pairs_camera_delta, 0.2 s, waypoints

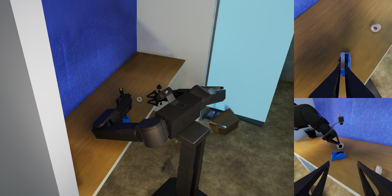R 11 8 1895, -99 14 3, -6 -57 82, 71. L -173 61 1878, -19 35 92, 95 -17 26, 10. Base. Camera 1230, 0 -83 -56

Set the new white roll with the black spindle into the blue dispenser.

R: grip=+1 | L: position x=+4 y=+10 z=+8 rotation rx=-0.5 ry=+0.0 rz=-0.6 grip=-10 | base forward=+0 left=+0 turn_left=+0.0
